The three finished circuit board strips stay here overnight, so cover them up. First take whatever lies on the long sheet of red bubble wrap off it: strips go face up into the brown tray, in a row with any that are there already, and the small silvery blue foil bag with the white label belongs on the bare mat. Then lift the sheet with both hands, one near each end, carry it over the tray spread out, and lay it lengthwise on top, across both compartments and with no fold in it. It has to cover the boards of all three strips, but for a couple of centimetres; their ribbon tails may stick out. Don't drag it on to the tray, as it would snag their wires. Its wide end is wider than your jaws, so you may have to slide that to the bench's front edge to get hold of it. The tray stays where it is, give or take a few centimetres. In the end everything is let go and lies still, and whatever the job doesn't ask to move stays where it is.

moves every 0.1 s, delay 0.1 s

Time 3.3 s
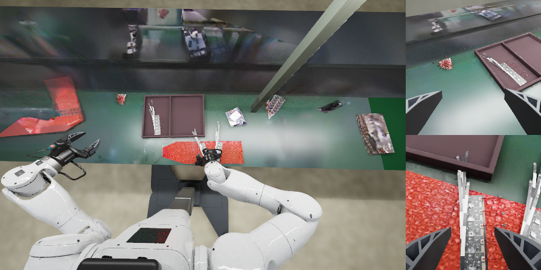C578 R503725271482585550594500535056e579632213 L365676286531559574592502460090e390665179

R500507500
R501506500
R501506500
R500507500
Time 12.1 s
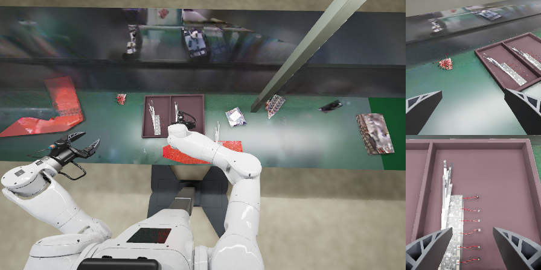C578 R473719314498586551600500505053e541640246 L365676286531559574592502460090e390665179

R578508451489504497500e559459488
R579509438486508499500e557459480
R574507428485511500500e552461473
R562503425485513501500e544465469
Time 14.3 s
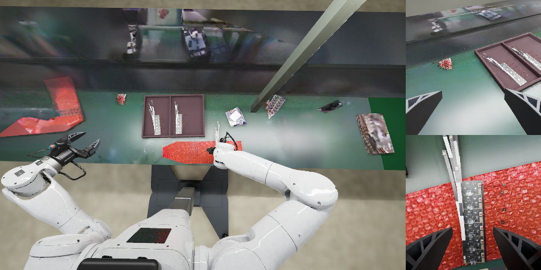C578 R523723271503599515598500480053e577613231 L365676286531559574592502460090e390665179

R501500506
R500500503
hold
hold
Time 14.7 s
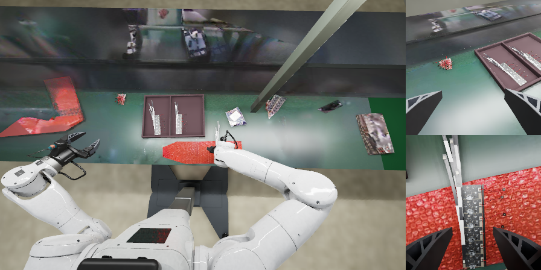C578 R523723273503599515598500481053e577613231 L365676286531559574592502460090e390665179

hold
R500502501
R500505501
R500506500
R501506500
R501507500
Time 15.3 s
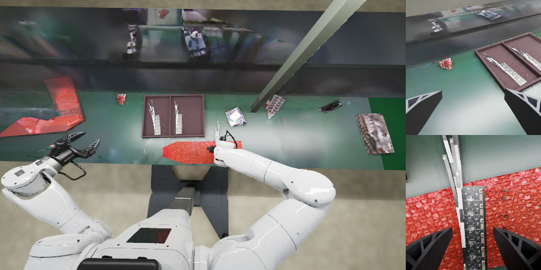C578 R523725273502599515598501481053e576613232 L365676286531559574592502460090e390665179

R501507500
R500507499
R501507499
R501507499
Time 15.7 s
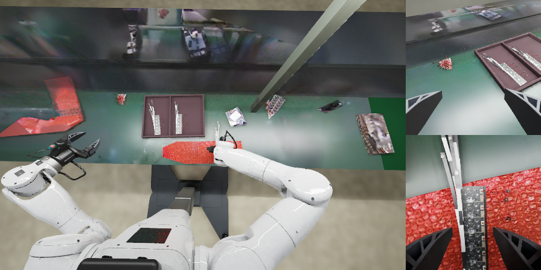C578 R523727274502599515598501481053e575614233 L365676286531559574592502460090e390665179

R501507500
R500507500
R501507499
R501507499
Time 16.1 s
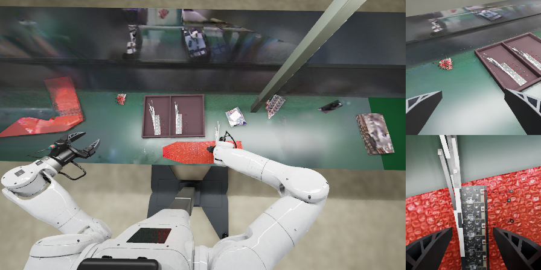C578 R523729274502599515598501481053e574615233 L365676286531559574592502460090e390665179

R501507499
R500507499
R501504499
R501503499
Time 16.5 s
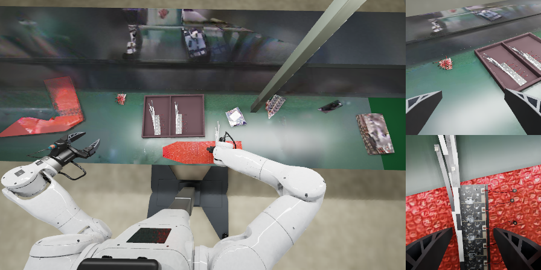C578 R523732274502599515598501481053e574616234 L365676286531559574592502460090e390665179

R501502500
R501503499
R500503499
R500503499
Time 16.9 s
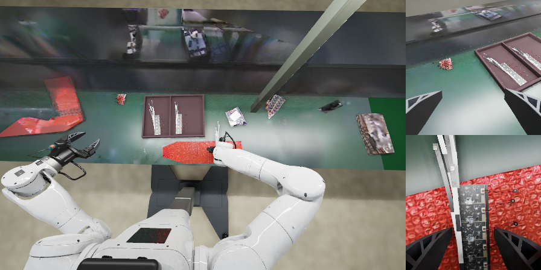C578 R523732274502599515598501481053e574617234 L365676286531559574592502460090e390665179

R500500500
hold
R500499500
hold
R500500499500500500460
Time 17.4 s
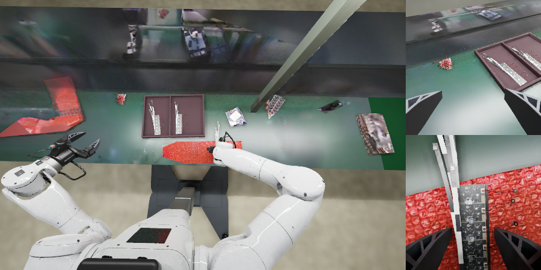C578 R523732274503599515598500481053e573617234 L365676286531559574592502460090e390665179

R500500499500500500460
R500500499500500500461
R500500499500500500463
R500500500500500500463
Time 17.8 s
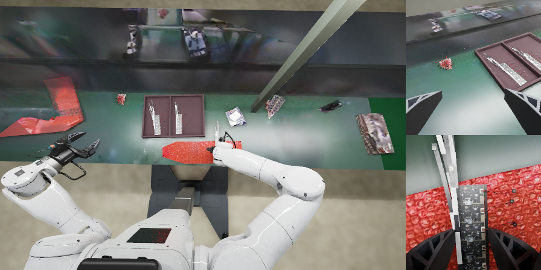C578 R523732274503599515598500481038e574616234 L365676286531559574592502460090e390665179

R500500500500500500463
R501493500
R501485500
R500473500
R499465501
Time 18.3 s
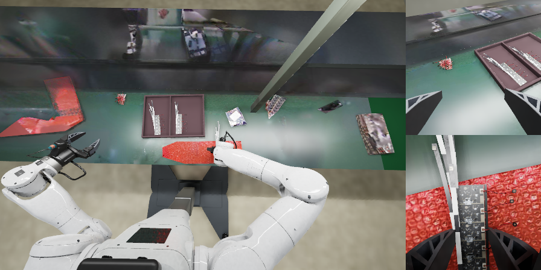C578 R524728273503599515598500481038e575615233 L365676286531559574592502460090e390665179

R498477502
R499493502
hold
hold
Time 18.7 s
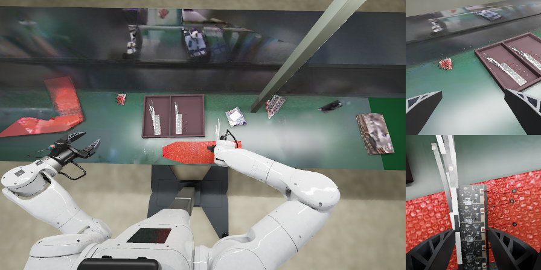C578 R523721274502599515598501481038e577612231 L365676286531559574592502460090e390665179

hold
hold
R490500511500498500490
R480500522500497500490
R476500527501497500490
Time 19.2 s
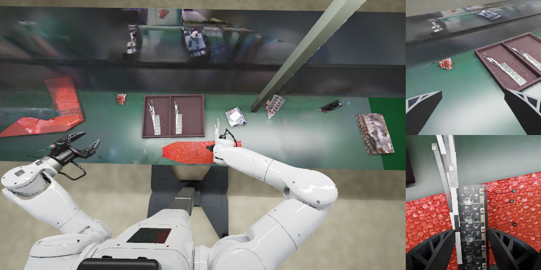C578 R521721276502599515598500482038e575612233 L365676286531559574592502460090e390665179

R477500527500496500490
R476501527500496500490
R477500528501497500490
R476501526500496500490
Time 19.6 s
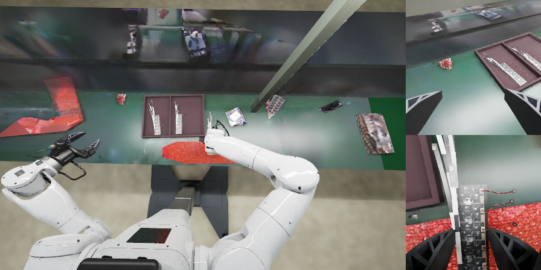C578 R512721287502599515599500487038e566614243 L365676286531559574592502460090e390665179

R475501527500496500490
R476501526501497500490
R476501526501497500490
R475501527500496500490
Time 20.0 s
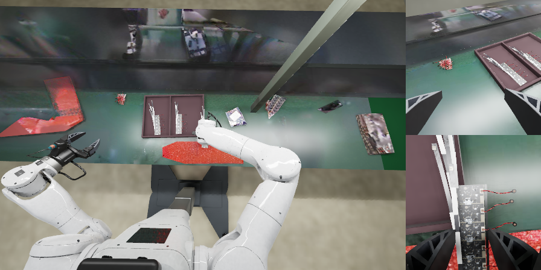C578 R502722297501599515600500492034e556616250 L365676286531559574592502460090e390665179

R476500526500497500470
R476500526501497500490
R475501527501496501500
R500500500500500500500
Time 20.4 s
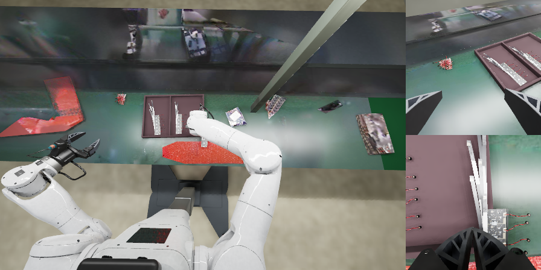C578 R493722307500599515600500497000e546617255 L365676286531559574592502460090e390665179

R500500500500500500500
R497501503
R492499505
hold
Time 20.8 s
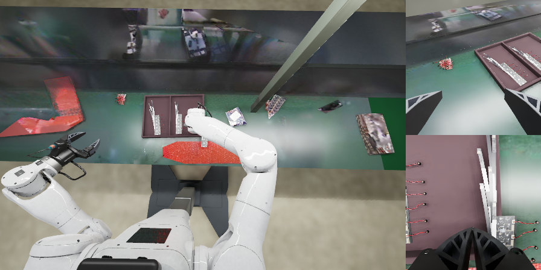C578 R491722309500599515600500498000e544618256 L365676286531559574592502460090e390665179

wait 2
R507498495500501500540
R514497488500503500540
R516496486500503500540
R512497488500502500524
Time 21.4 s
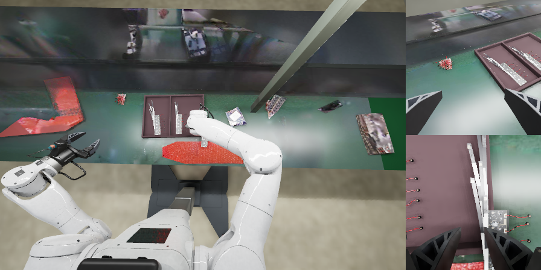C578 R495721306500599515600501496037e547617255 L365676286531559574592502460090e390665179

R510497491500502500510
R506498494
R505498495
R505498495501501500500
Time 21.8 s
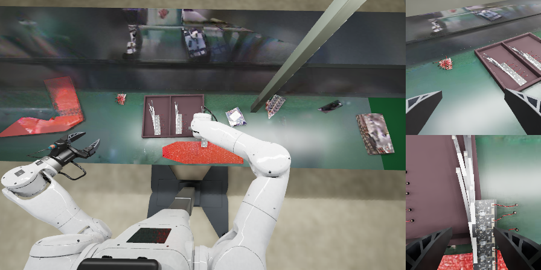C578 R498721302500599515600501494054e552616253 L365676286531559574592502460090e390665179

R505498496
R504499496
R505498496500501499500
R505498496
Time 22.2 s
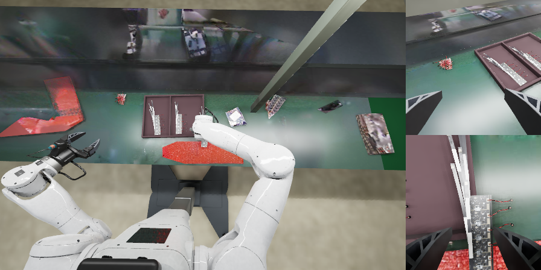C578 R500720301501599516600501493054e554615251 L365676286531559574592502460090e390665179

R504498496
R503499498
hold
hold
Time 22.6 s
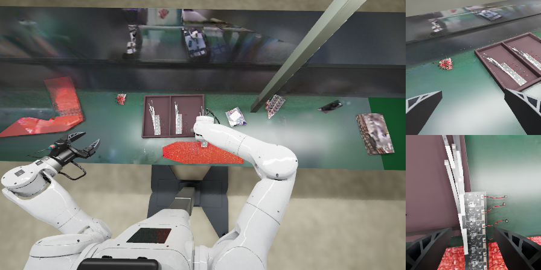C578 R501720299501599516600500492054e555615251 L365676286531559574592502460090e390665179

hold
R500502500
R501504499
R501506498500499500500
R501507498
R501507498
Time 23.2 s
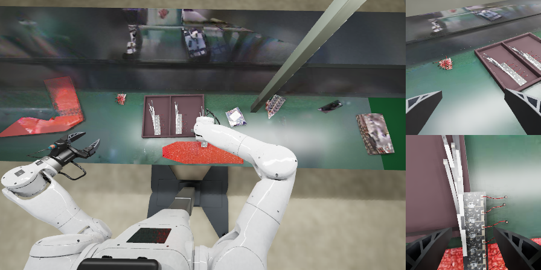C578 R502721299501599516600500493054e555615251 L365676286531559574592502460090e390665179

R500506498500499500500
R499506499
R500507499
R500507500
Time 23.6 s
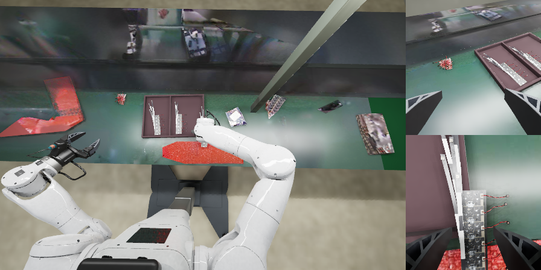C578 R502723299501599516600500494054e555617251 L365676286531559574592502460090e390665179

R500507500
R499507500
R499507499
R500504499
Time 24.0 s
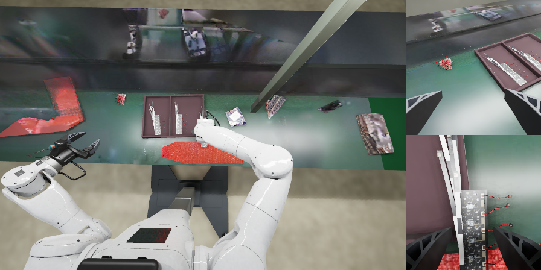C578 R502726299501599516600500494054e554618251 L365676286531559574592502460090e390665179

R500502500
R500502500
R500503500
R499503499
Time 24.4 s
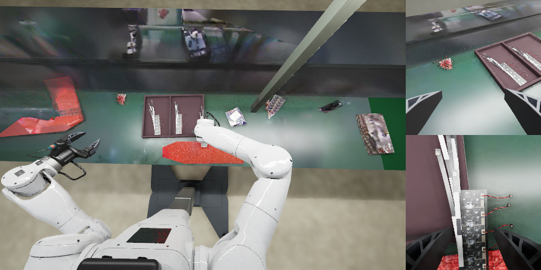C578 R502727299501599516600500493054e554618251 L365676286531559574592502460090e390665179

R499503500
R499503500
R500503500
R500503499
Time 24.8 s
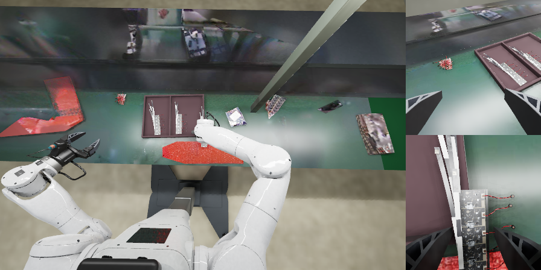C578 R502727299501599516600500493054e554619251 L365676286531559574592502460090e390665179

R500503499
R500500500
hold
R500499500
hold
R500500499500500500460
R500500499500500500460
R500500500500500500460
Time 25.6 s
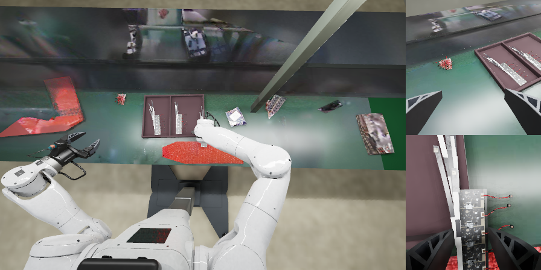C578 R502727299501599516600500494030e554619251 L365676286531559574592502460090e390665179

R500500500500500500480
R500500500500500500491
R500500500500500500491
R500500500500500500491
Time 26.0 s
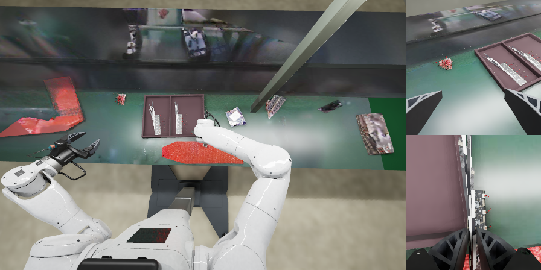C578 R502727299501599516600500494009e554618251 L365676286531559574592502460090e390665179

R500496500
R500492500
R499487499
R499484500500500500494
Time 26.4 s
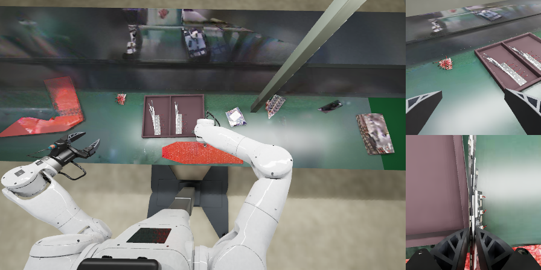C578 R502725299502599516600500493006e554618251 L365676286531559574592502460090e390665179

R499489501500500500495
R499496501500500501495
R499499500500500501496
hold
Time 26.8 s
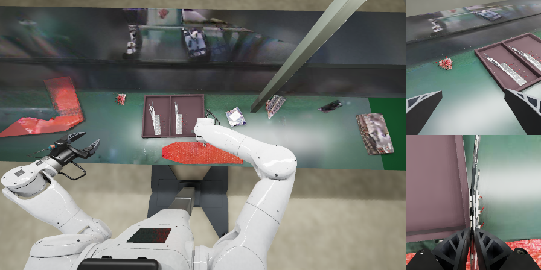C578 R502722299501599516600500493005e556616250 L365676286531559574592502460090e390665179

hold
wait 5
R500490500
R500480500
R494482508501499497496
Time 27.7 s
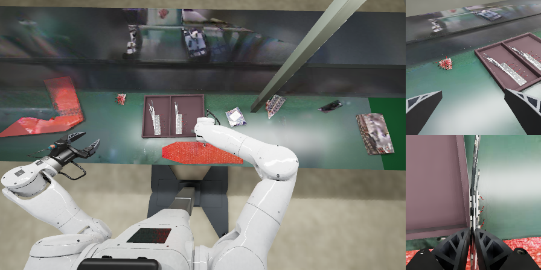C578 R502720299501599516600500493005e555615251 L365676286531559574592502460090e390665179

R488490514501498494496
R479497520501497492496
R478500525501497491496
R476501525501497491496
